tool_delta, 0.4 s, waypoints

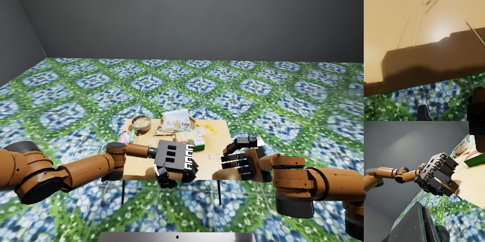R 191 605 466, -98 12 18, -11 -99 4, 25, tips -97 -80 143, -87 -103 147, -63 -118 143, -37 -90 43, -19 -109 35. L 6 695 401, -1 99 -15, 85 9 52, 31, tips -97 79 145, -93 109 142, -71 127 136, -37 90 43, -18 109 35. Base. Camera 701, 1 65 76, 100 -2 0

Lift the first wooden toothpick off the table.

R500500500500500500499t500500500i500500500r500500500l500500500 L501500497501501505499t500500500m501500502r500500500l500500500 B500500499
